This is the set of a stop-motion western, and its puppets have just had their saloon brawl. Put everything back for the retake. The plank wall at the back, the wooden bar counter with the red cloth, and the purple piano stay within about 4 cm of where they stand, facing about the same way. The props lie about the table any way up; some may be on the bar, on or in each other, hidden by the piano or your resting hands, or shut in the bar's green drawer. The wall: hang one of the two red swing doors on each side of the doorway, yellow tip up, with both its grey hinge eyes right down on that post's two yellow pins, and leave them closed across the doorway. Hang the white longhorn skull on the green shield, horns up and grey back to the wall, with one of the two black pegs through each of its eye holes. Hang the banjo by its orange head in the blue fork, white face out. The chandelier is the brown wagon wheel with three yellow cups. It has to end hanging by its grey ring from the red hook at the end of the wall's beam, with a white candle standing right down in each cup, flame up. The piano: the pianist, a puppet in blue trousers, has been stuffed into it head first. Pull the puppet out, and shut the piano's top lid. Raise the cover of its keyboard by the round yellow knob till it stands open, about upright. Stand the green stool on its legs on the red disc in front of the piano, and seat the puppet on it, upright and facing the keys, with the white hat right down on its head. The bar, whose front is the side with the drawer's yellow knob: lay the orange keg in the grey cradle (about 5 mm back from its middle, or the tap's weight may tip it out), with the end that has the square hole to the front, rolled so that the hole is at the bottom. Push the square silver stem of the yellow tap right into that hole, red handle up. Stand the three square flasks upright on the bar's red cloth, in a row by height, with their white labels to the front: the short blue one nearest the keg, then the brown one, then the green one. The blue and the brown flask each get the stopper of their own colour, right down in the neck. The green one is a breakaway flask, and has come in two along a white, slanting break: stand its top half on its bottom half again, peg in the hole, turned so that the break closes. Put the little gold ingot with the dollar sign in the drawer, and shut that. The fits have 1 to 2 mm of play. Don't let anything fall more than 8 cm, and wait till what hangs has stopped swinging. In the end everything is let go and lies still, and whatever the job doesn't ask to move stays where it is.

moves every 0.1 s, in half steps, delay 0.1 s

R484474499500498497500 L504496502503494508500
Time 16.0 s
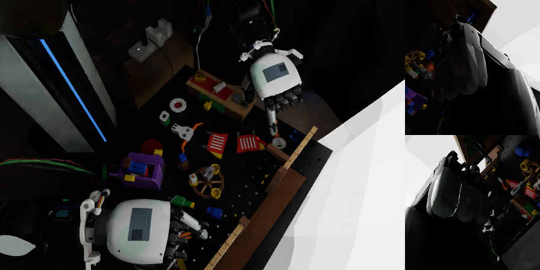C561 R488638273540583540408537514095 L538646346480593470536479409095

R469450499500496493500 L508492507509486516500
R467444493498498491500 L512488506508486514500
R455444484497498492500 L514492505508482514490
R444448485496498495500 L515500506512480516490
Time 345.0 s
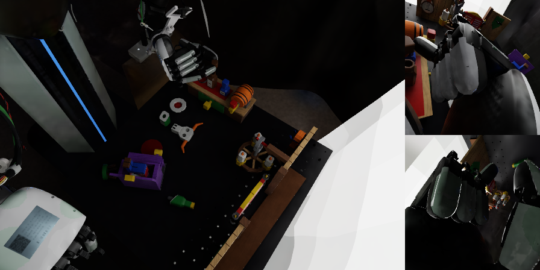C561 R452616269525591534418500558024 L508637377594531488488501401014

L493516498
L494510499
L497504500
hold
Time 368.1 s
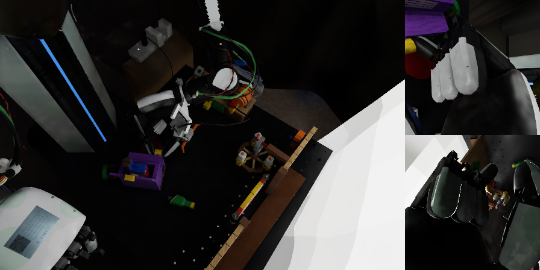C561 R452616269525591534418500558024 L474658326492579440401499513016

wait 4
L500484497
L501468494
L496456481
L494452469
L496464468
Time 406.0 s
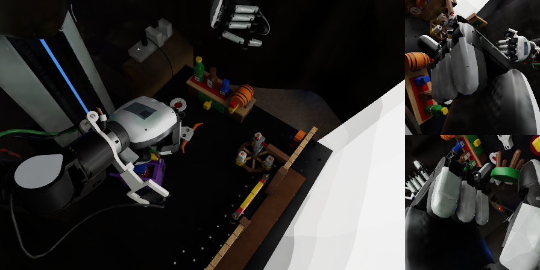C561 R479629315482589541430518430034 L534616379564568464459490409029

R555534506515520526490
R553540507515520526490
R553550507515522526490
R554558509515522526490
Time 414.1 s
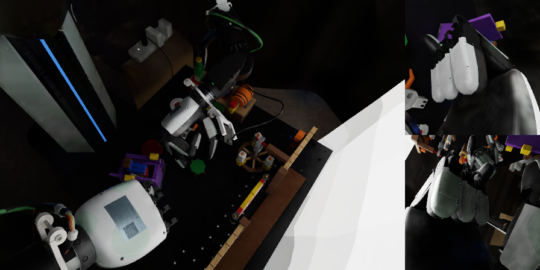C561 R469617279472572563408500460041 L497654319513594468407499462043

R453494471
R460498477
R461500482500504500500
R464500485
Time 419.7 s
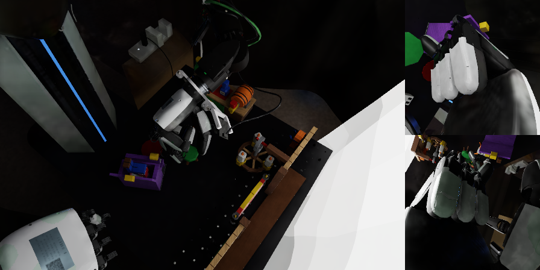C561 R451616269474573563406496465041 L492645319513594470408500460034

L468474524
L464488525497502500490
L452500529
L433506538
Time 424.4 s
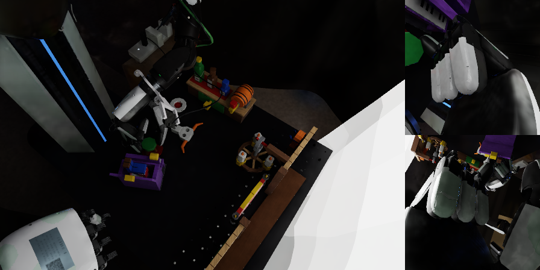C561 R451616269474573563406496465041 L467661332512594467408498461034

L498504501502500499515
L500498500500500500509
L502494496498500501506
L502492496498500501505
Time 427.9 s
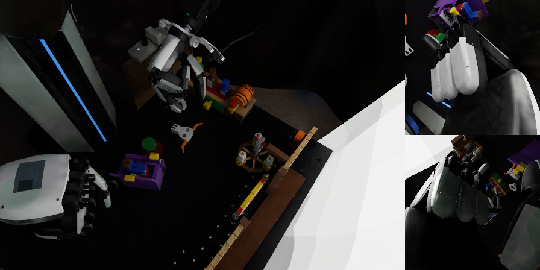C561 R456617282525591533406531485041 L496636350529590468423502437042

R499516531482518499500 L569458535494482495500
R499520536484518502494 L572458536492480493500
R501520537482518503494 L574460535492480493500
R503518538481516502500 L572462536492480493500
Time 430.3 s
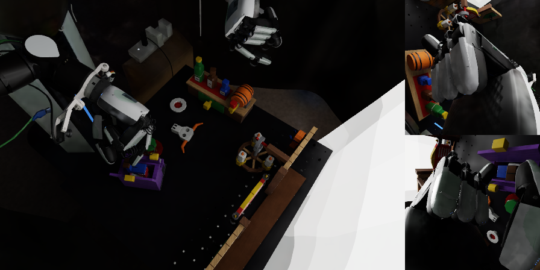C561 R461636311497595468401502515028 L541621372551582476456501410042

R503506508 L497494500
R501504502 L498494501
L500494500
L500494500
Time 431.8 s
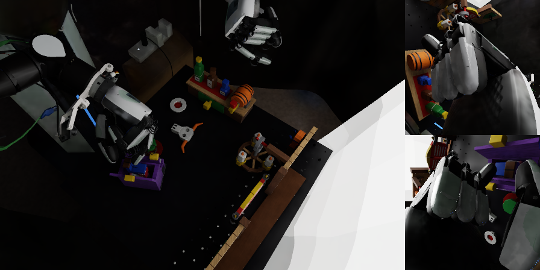C561 R461638312496594467401501515028 L541621372551582476456501410042

R498526491501496502500 L497496500
R497522490 L500496500
R497518492 L500496500
R498516497 L500496500
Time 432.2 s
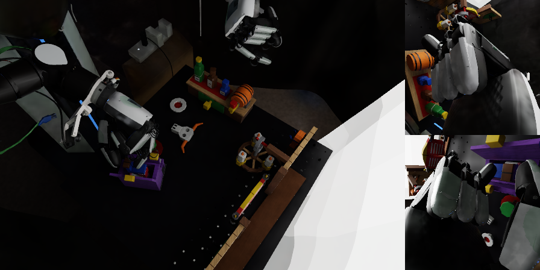C561 R462642311497594467401501512028 L541620372551582476456501410042

R499516498 L497496500
R500516497 L497496500
R499516498 L500496500
R499510498 L500496500
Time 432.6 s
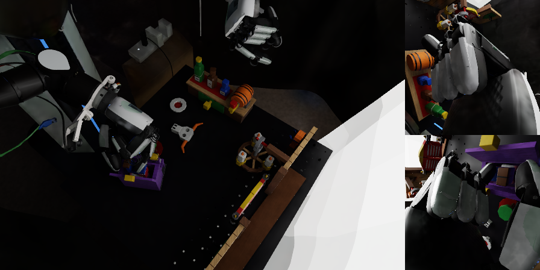C561 R461645310497594467401501513028 L541620372551582476456501410042

R498504501
hold
hold
hold
R500502500501498502475
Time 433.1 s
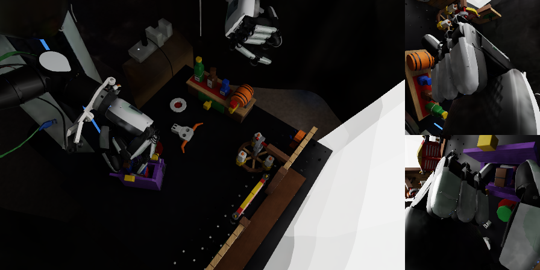C561 R461645310497594466401501513028 L541620373551582476456501410042

R500502500500498500475
R500500500500500500487
R497500500500500500493
R497500500502500499493
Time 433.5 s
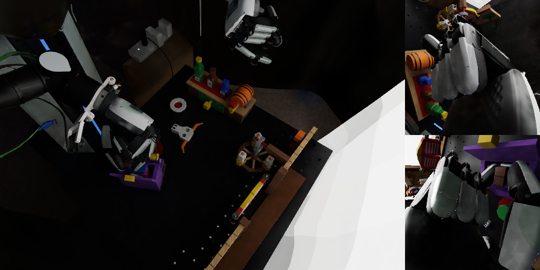C561 R462645311497594467401501511011 L541620373551582475456501410042

R499500498500500500493
hold
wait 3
R496488498
R496476498500502500493
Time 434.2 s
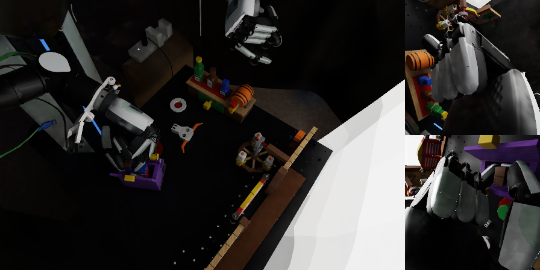C561 R462645311497594467401501511011 L541620373551582475456501410042

R498470497
R503464498500502497495
R504460499500500497495
R504456499499500496495
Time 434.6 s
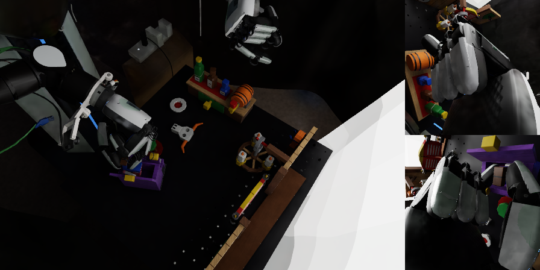C561 R460641311495594467401499512009 L541620373551582475456501410042

R504454499
R504452499
R504468499
R506482498
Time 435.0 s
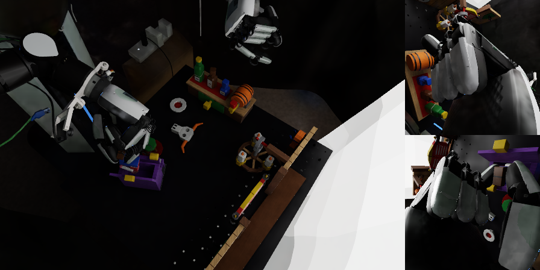C561 R461634311496594467401500512009 L541620373551582475456501410042

R503494498
R502494499
R502494499
R502496499
R502496499
R502496499
R502496499
R502496499
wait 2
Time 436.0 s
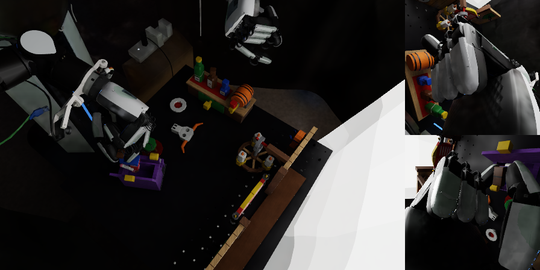C561 R461633311496594467401500512009 L541620373551582475456501410042

hold
R510470503506500488496 L503500490503506488500
R519442506512500473496 L507500480505514474500
R517446502509500476496 L504500479504512479500
R523458500513500478496 L501504474506512481500
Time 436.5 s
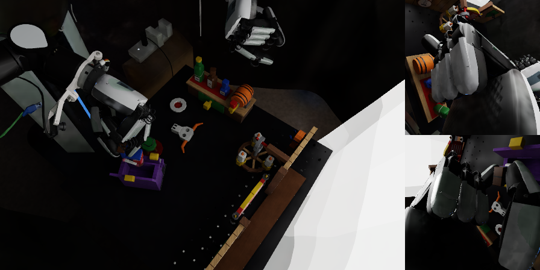C561 R463627312506596471401510512009 L542620371559577474452508413042

R534462505519498476496 L504500472504514472500
R548458507523496470496 L503498465503518468500
R550462507525494471496 L499502466507518470500
R552470506526492475496 L498502464507520470500
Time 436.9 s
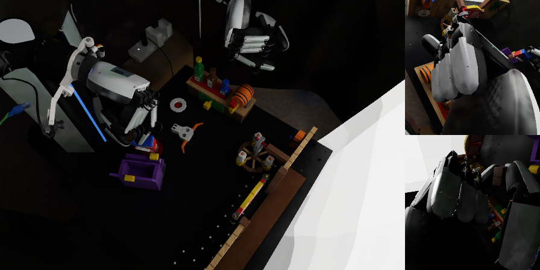C561 R470620314524596486404526513009 L542619366570564470446521418042

R554474505526492478496 L497496462504520469500
R555478506528490481496 L495496461504520469500
R554482509530488483496 L491496459503520468500
R552490509530486487496 L489494458501522469500
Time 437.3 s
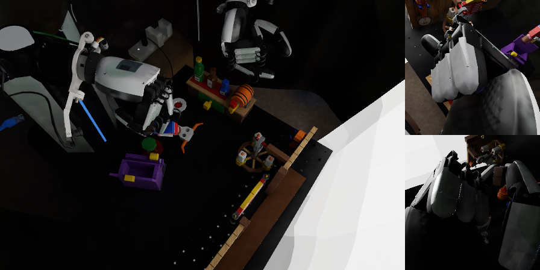C561 R482615318540591511409538513009 L542618359580546460442539429042

R550496507530486490496 L487498460503522470500
R545502506531484494496 L485498461504522469500
R539506505530482497496 L483498460504522469500
R533512507533482500496 L480496460501522469500
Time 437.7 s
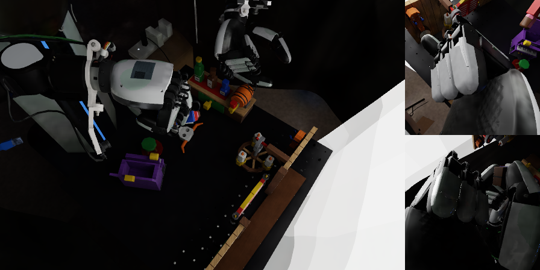C561 R491614321543583536410541512009 L539617353581528449442554439042

R526516505531482504496 L480496460500522470500
R517522500529482508496 L475500461501522472500
R510526500530480513496 L474500462503522470500
R499532496529482515496 L472502463503524470500
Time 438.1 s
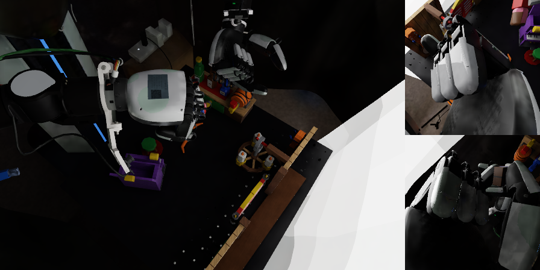C561 R494616323535575556407536509009 L536615347577513438446565447042

R494534495529484518496 L471500462501524472500
R484536492527484522496 L469502463501522472500
R478538491526486525496 L467502463501524472500
R474540485523488528496 L463502465501526472500
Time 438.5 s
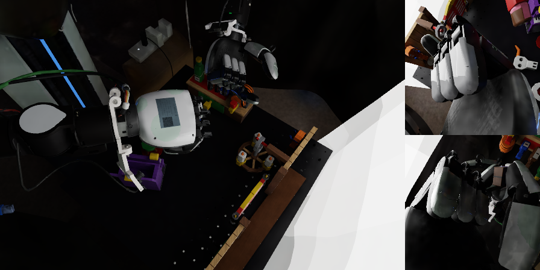C561 R492622323519564574403523505009 L530615341567498426454577456042

R471540485523490528496 L463504465501526472500
R469538486522492529496 L463504468498524471500
R469536486522492529496 L461504469498524471500
R472530486516494525496 L460508470499524473500
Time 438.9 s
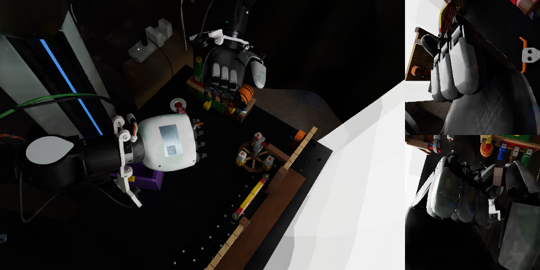C561 R485630321500553585400501500009 L523615335550483415466587463042

R473526488515496524496 L458510471501526472500
R472524489514496522496 L457512473501526472500
R472524489515496524496 L458512474499526473500
R470524487515498526496 L458514477499526476500
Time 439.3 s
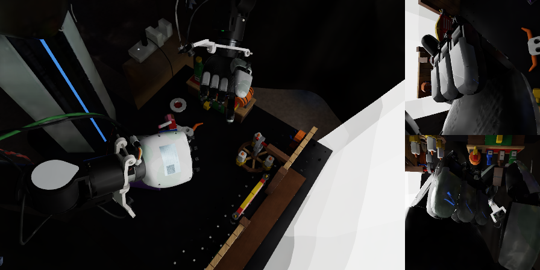C561 R480633319492544589401488497009 L515616331531476408477592468042

R466522485515498529496 L459516479501526474500
R470520487514498525496 L457520480501526474500
R474516489511500522496 L456520481501528474500
R485510494507500512496 L452524483502528476500
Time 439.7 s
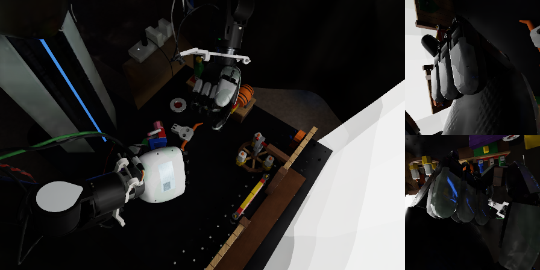C561 R474638316484532593405470494009 L506619327506472404492595471042

R494504499 L450528487502530476500
L446532491503532478500
L447538493506532481500
L443546501508530491500
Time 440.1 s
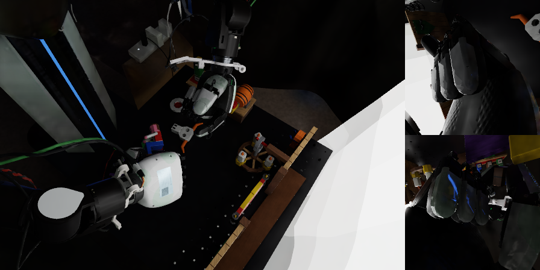C561 R473638315483532593405468494009 L498624326484474405501596473042

L440552507513530500500
L453544508512522503500
L461538512512516513500
L462534516513514520500
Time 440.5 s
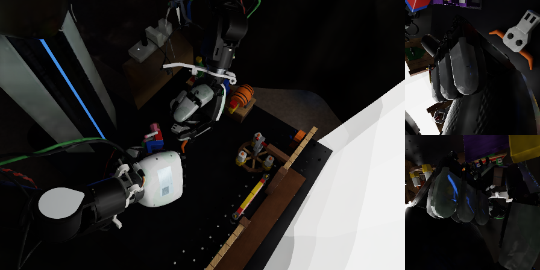C561 R473638316483531593405468493009 L489631328467480408498598479042

L466536518516510518500
L472530516513508518500
L474520515512506519500
L480518513509504516500
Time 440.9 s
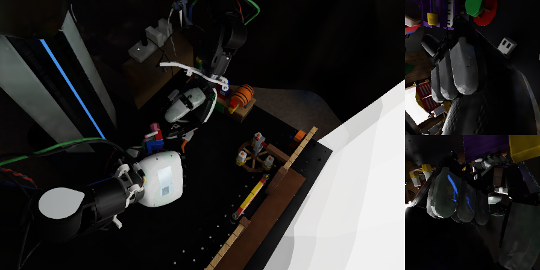C561 R473638316483531593405468493009 L483636331463483409484598488042

L483514510508504514500
L487512510507504512500
L487512510506504511500
L492510506505502506500
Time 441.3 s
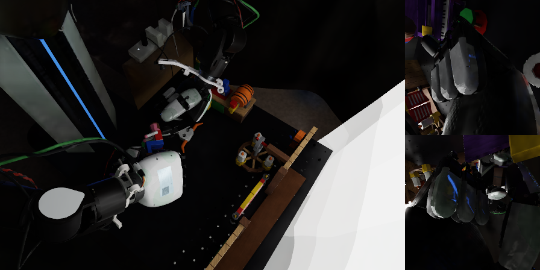C561 R473638316483531594405468493009 L480637333463483409475596493042

L491508504505502506500
L488506507506502511500
L486506508505502514500
L492508506503502508500
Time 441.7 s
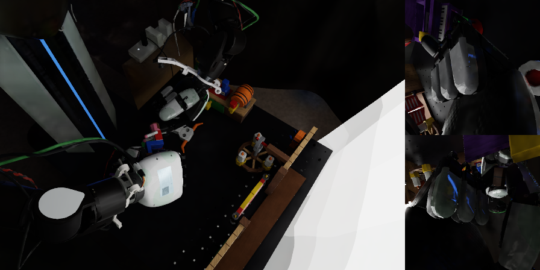C561 R473638316483531594405468493009 L478638334463483409469595495042

L497508502
L500506500
hold
hold
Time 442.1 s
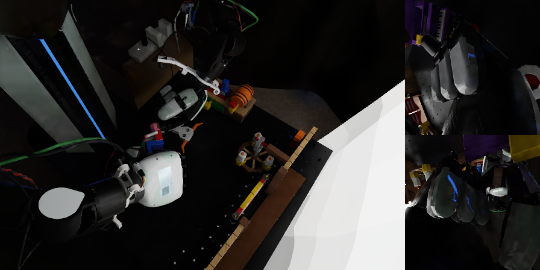C561 R473638316483531594405468493009 L477638335462483409467594497042

hold
hold
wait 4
L499496486
L498494471499498498500
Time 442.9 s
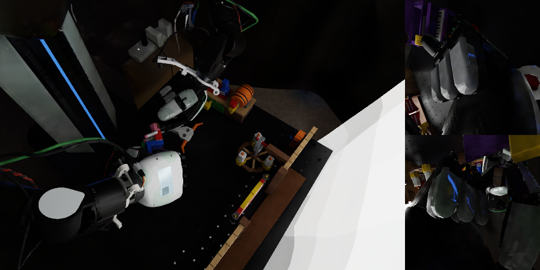C561 R473638316483531594405468493009 L477639335463484409466594497042

L497492467
L496490478
L496492481
L495494484500498500500
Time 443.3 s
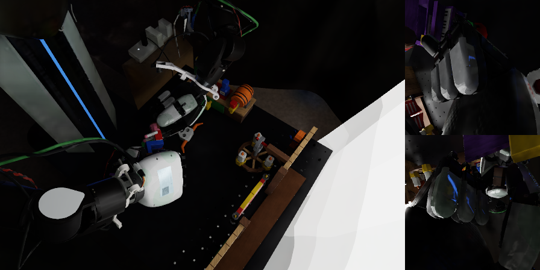C561 R473638316483531594405468493009 L477638331463484409467594496042

L496494481
L494494482
L494494485
L495494486
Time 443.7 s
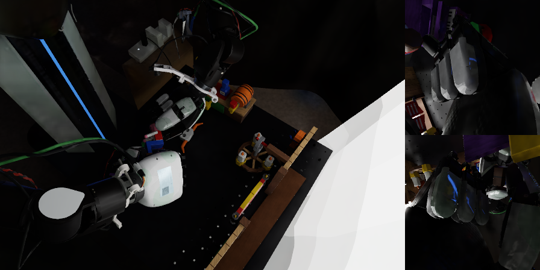C561 R473638316483531594405468493009 L476638328464484408467594497042

L495494486
L496496488
L498496494
L500496497
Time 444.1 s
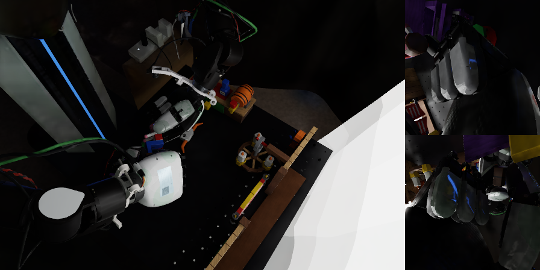C561 R473638316483531594405468493009 L475638326464484408467594497042

hold
L502498499
L500498497
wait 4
L502498499500500500460
L502498499500500500460
L500498500500500500471
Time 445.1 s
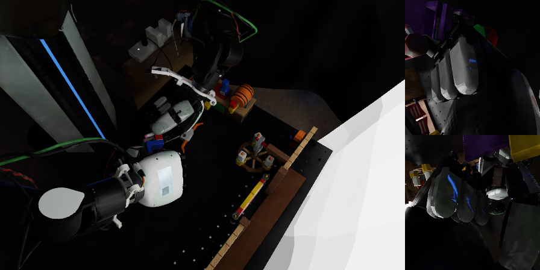C561 R473638316483530594405468494009 L475637326464484408467594496030

L502498499500500500478
L502498499500500500478
L502498499500498500478
hold
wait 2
